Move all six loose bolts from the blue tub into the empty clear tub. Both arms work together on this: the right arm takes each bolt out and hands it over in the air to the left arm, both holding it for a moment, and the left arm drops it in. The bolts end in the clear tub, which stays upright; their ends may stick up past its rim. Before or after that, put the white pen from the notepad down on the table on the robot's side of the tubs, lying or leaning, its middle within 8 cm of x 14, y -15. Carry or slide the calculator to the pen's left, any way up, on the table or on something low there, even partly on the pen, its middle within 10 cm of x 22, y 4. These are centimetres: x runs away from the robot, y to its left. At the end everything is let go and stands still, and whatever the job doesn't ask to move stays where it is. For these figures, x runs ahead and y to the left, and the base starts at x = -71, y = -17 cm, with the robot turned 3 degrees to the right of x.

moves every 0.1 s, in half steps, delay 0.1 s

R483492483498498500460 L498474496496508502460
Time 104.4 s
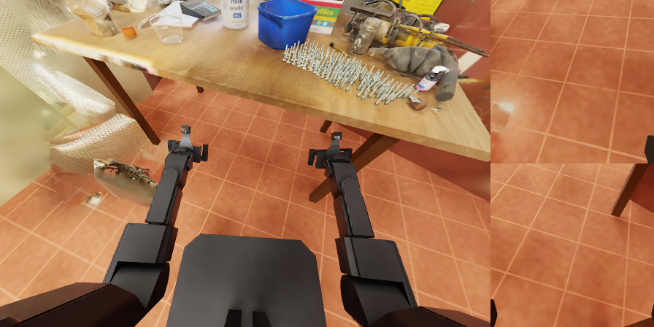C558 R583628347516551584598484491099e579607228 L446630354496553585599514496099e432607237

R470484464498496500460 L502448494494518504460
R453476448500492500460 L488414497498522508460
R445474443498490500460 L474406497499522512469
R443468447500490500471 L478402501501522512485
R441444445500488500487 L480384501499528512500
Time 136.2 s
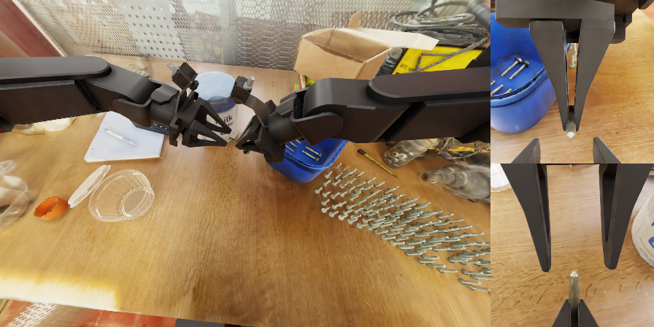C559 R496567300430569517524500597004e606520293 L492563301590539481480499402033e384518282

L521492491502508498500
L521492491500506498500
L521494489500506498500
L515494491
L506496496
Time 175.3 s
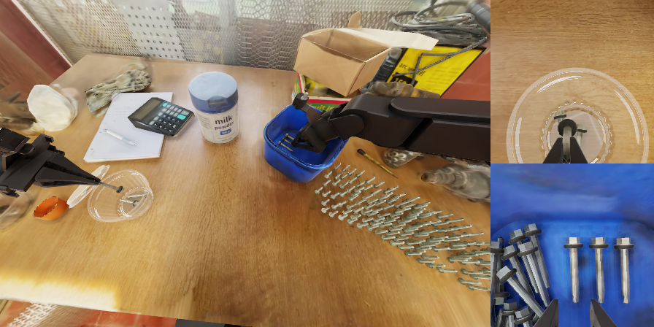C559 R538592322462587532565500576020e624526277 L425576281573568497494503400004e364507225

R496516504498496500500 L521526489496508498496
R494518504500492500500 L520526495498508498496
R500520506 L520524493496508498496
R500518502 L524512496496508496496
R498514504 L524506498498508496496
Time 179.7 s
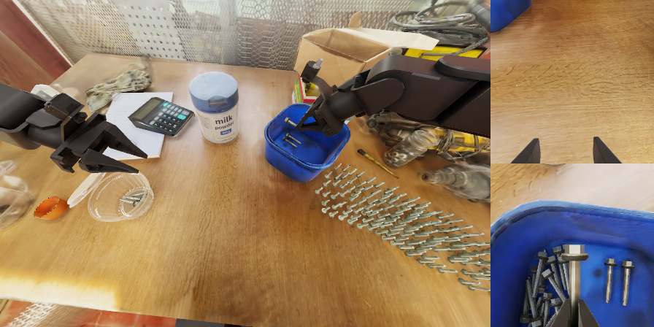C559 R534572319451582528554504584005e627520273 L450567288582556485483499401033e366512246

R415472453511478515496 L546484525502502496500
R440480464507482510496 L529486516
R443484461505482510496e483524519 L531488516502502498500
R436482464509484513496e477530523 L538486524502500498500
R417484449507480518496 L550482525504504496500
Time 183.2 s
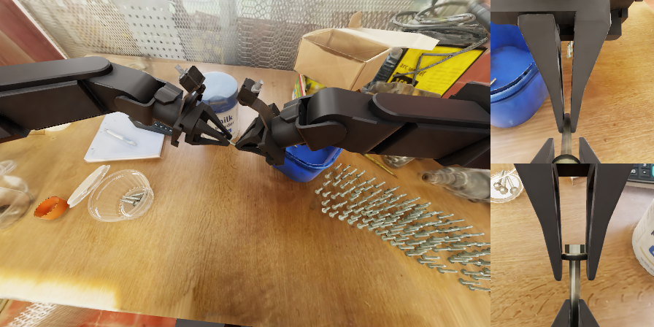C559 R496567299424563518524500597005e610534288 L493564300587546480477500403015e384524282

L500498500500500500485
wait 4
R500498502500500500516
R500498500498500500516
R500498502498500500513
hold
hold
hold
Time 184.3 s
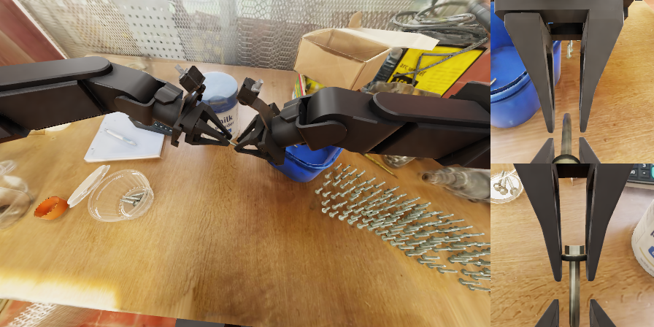C559 R496567299424563518524500597019e610534288 L493564300587546480477500403015e384524282

hold
R525498510500506494500 L480488503
R549498521497512488500 L458478509
R570498534497518486500 L437482512502494502490
R581500543499522484500 L418490503502488506490
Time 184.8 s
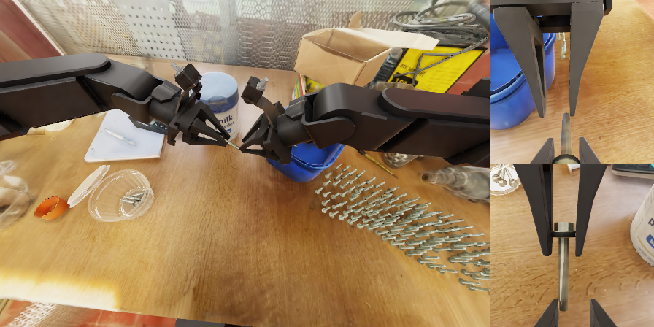C559 R501567300428566519527501596020e613532287 L491562299586545476473500404015e383523281

R579500537497520484500 L410498498501486508490
R546498523499512490500 L438496496502490504490
R548498527499514490500e523492476 L442498496502490506490
R558502528497516486500e526492472 L431500484503492508490
R575502539497520484500 L415504483503488508490
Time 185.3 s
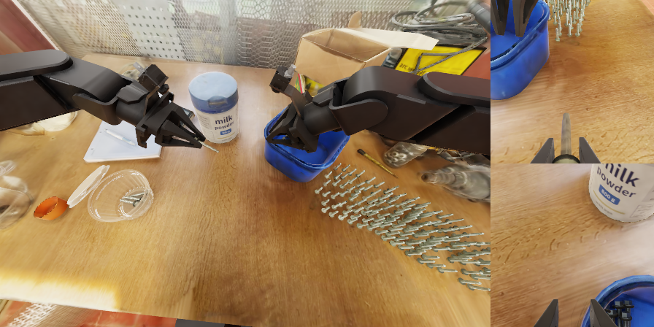C559 R516567307439575527538498592020e621526280 L477563297585549479476499403015e376520270

R556504529497516488500 L435502492502488506490
R552498531499514490500 L441500488500490506490
R560502528495514486500 L433504478501492508490
R579504539495522484500 L415506479501488508490
R556502533499516488500 L435504486498488506490
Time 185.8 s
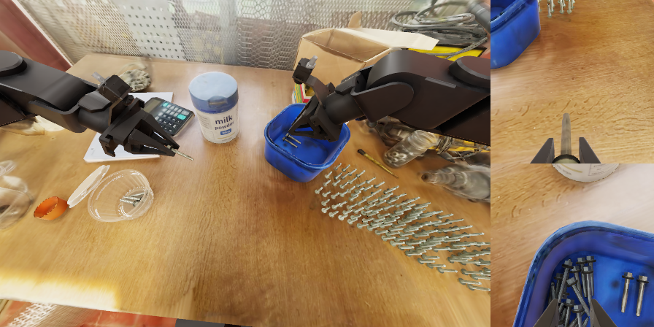C559 R530567313452582531549495587020e626523273 L464564293582554482479500402015e370516259

R544520527497512490500 L439506486500488506490
R546538531497514488500e505512492 L427506481501490508490
R554550537495518484500e505516492 L410508478499486510490
R538568526493514490500 L413506480501486508490
R517578521496508494500 L413508480501486508490
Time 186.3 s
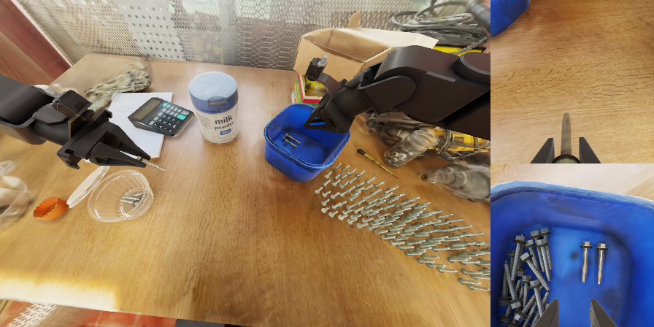C559 R541571321464586536557490581020e628522271 L450566288580559485481500402015e366513246

R509586513492506495500 L415506481501484510490
R501576510492504495500 L419504481501486510490
R498558506494502496500 L427502483501488508490
R500548502496502496500 L437500484500486506490
R504544500496502496500 L443500488500488506490
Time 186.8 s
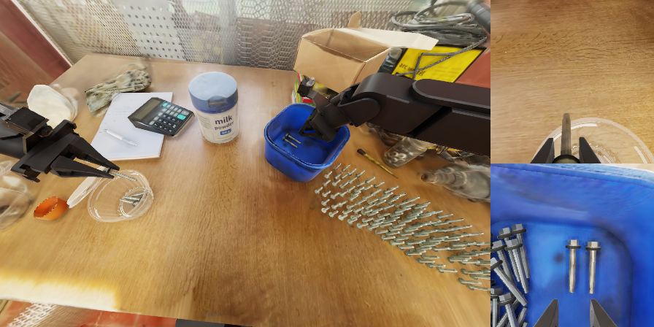C559 R542583325467587537560489579020e626527273 L435569283576564488484501401015e364509234

R500542498494502498500 L453498487500490504490
R502532496 L459498493500488504490
R502524494 L463496490500490504490
R502522494 L463496490500490504490
R502522494 L465496492500490502490
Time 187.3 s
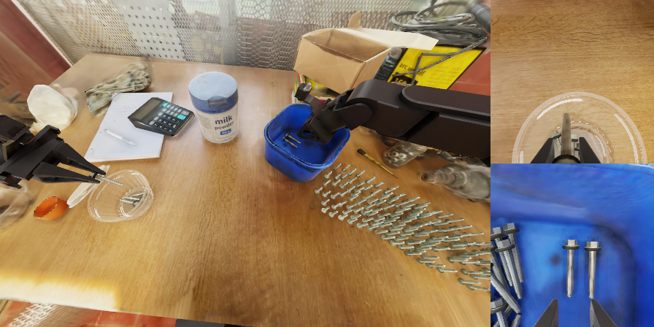C559 R542586326468587536561490579020e626529274 L429570281575565489486500401015e364508229

R502522494 L463496490500490502490
R502516494 L465494492500490504490
R500506498 L468494494502490504490
L474494496502490502490
L480492495502490502490
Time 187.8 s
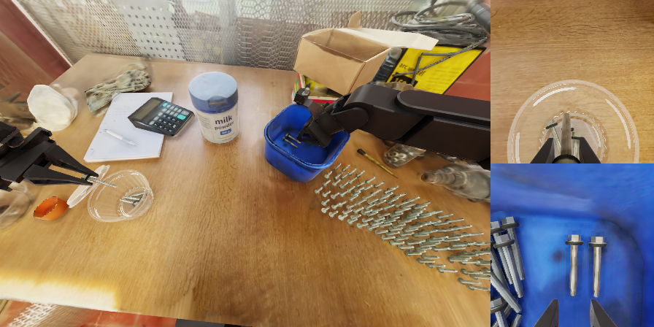C559 R542588325468588535561491579020e625530274 L426570281574566490486500401015e364507227

L482492495500492502490
L482492495500492500490
L484492495500492500490
L486496497500494502490
L494496498
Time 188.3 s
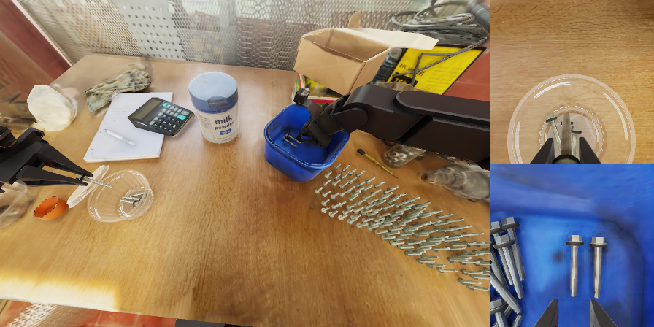C559 R542589325468588535561491579020e625530274 L424570280574567492489501401015e364507225

L498496498
hold
hold
hold
hold
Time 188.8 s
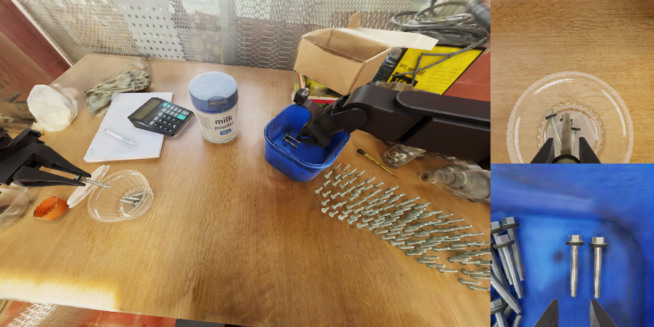C559 R542589325468588535561491579020e625530274 L423570280574567493490501400015e364506224

R500512502 L506516500
R498524506 L514536497
R498534504498502498500 L517550491
R496530504 L525548484496506500490
R494522504 L527540488496506498490
R498512504 L525522490496508498490
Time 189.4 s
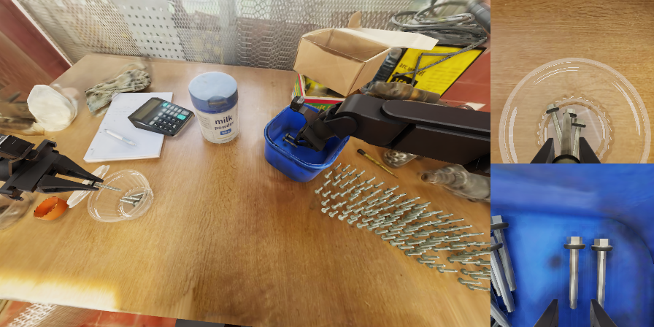C559 R541595326469588535561490578020e624533275 L423578280574568497494502400015e364506225

R500510504 L522522493496508498490
R498510504 L522524499498508498490
R498512502 L524528494496510498490
R496510500 L524522498498510498490
R496510502 L524514498498510498490
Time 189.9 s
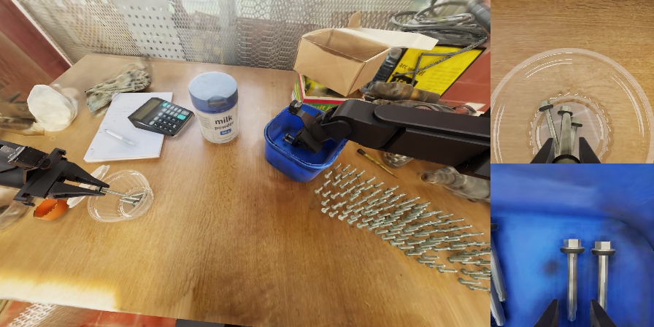C559 R541598327470588535562490578020e623534276 L424582279574568497495502400015e364507227

R496512502 L522510499498508498490
R496508502 L522508499498508498490
R498506500 L522506499498510498490
R498506502 L522506499498510498490
R498504500 L522506501498508498490
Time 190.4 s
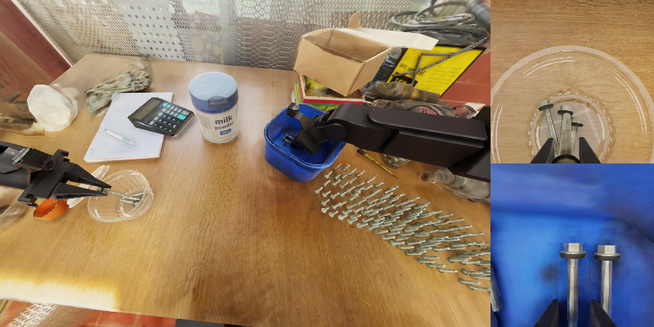C559 R541600328470588535562490578020e622536277 L424583280573568497494502400015e364507227

L518502499498506498490
L508500498
L504498500
L504498500
hold
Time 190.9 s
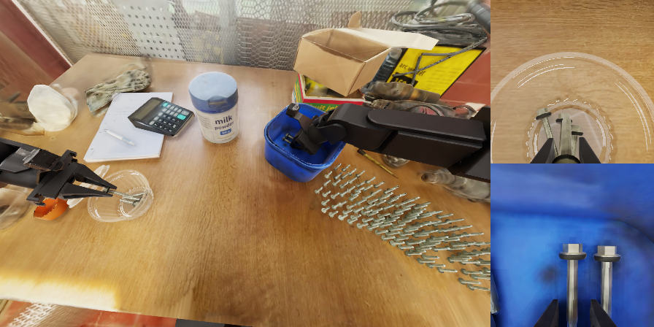C559 R541601328469588536562490578020e622536277 L426584279574567494491501400015e364508230

hold
hold
hold
R500500498500500500480 L500498500500500498519
R500500498500500500480 L500498500500500500519
R502500500500502500493 L498500502500500502516
